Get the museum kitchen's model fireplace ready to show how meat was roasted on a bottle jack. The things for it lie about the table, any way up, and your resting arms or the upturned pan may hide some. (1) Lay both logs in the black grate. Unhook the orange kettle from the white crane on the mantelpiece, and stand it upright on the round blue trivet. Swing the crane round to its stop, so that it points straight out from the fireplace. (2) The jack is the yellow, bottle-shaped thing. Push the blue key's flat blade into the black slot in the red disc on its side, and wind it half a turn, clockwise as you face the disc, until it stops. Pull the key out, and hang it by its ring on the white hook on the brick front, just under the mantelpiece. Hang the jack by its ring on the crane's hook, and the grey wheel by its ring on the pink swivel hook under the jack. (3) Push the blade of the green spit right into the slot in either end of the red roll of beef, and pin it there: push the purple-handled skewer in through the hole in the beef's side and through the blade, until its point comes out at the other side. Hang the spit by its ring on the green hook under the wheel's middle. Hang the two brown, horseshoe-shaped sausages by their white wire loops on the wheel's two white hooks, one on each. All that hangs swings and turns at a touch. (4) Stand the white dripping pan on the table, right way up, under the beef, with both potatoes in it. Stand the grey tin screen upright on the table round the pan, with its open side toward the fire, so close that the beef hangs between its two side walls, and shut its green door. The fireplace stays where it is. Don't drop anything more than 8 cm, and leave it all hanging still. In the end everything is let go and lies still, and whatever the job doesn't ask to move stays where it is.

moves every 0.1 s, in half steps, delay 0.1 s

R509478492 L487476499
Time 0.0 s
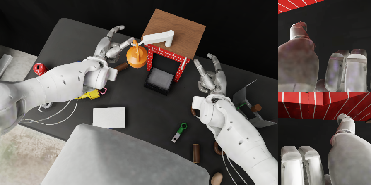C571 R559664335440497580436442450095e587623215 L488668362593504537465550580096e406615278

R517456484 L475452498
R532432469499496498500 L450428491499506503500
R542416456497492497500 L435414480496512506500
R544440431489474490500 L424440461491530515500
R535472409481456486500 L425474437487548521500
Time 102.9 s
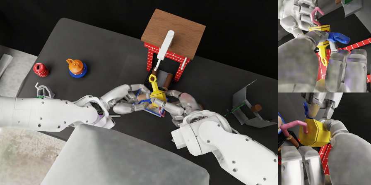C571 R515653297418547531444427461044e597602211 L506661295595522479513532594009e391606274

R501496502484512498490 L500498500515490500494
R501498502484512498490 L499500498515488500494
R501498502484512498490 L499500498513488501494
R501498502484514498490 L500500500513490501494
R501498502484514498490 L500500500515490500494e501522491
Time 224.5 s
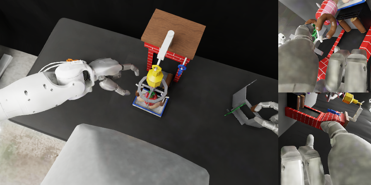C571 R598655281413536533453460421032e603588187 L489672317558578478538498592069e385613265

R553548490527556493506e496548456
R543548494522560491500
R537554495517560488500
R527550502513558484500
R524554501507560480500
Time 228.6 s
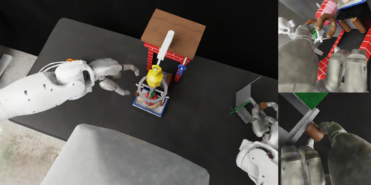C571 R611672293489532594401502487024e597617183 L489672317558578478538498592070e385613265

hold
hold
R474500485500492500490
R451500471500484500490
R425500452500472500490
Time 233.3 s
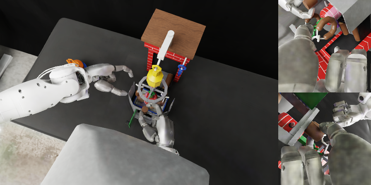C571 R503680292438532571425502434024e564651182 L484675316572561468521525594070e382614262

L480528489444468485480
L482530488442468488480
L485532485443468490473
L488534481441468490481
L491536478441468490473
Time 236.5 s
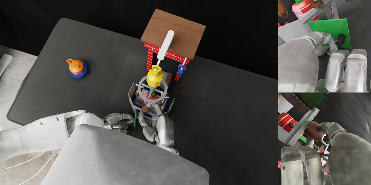C571 R503680292438532571425502434024e564651182 L493700286597500525511590458000e387631250

L528500499500478500500
L527500502499476498500
L524500505499476498500
L521500508498478501500
L520500511498480501500
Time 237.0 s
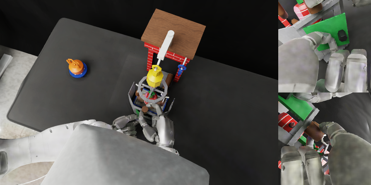C571 R503680292438532571425502434024e564651182 L500700288589500546520590462000e391636246

L516500511500484500500
L510500509500488500500
L508500509500490500500
L508500508499492498500
L491500495
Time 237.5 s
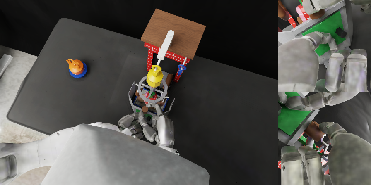C571 R504680292438532572425502434024e564651182 L504700290582500557524590465000e395640244

L475500487
L463502481
L461502480
L467502484
L476500489
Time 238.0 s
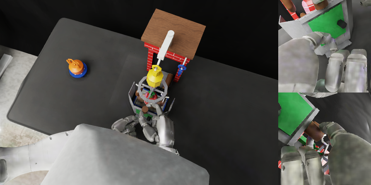C571 R503680292438532572425502434024e564651182 L497700287582499558526590465000e390638241

L487500495
L497500497
hold
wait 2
R500500500500502500520 L483482512508508503500
R500500500500502500520 L466464523516514506500
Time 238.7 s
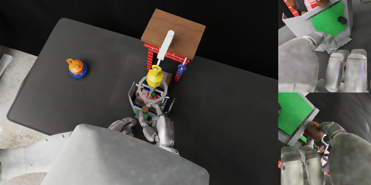C571 R503680292438532572425502434024e564651181 L494699286582499557525590465000e387635241

R516490482500500500517 L446442541528528510500
R533482464e515486450 L431424552538540512500
R554476464491494504500e537470445 L422422562545544513519
R566468467482490508500 L426422560548546514519
R589452475468480512517 L429424559548546514540
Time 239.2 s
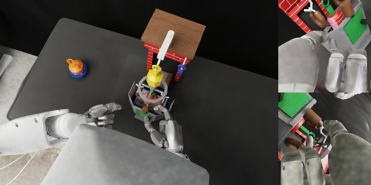C571 R512674286435533568427497432038e571645174 L478682298596494526509599491009e374617249

R604442479456470519517 L435428556546546515529
R610436483458468518539 L439434557546546515540
R612438487459470516532 L443436555548546514540
R616444496461472515522 L450440552548546514537
R622448504464476513511 L453444553545546513521
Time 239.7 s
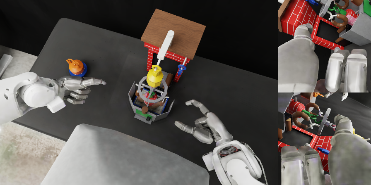C571 R540659282414540532451457424086e594620171 L461664313598506481501594534079e369602252

R616456511471480513505 L460450550545546513507
R617462519474482511500 L466454547545546513500
R598470521482488508500e503510547 L477464538537538510500
R584476523487492506500e502508549 L485472530532532508500
R560486518491494504500 L493484520524524505500
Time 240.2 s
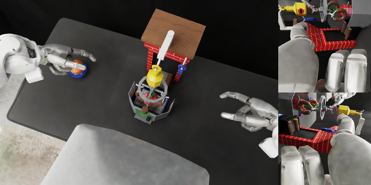C571 R570650287407535508470435431093e598615179 L451653325581531451511575566092e372601257

R539492514496496502500 L499492513514516503500
R518500507 L501498506507508501500
R503502503 L503498503
hold
hold
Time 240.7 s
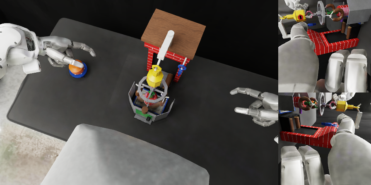C571 R576648289406533505473432432093e598616185 L450652328575538446516568571092e375603260

hold
hold
hold
hold
hold
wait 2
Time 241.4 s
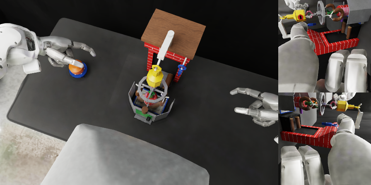C571 R576648289406534505472432432093e598616185 L450652328575538447516568571092e375603260

hold
hold
hold
hold
hold
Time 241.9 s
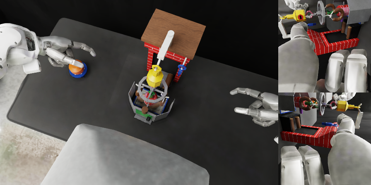C571 R576648289406534505472432432093e598616185 L450652328575538447516568571092e375603260

hold
hold
hold
hold
hold
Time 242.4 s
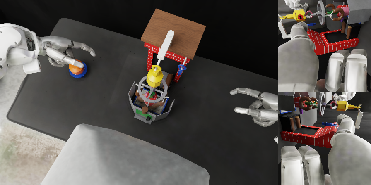C571 R576648289406534505472432432093e598616185 L450652328575538447516568571092e375603260

done
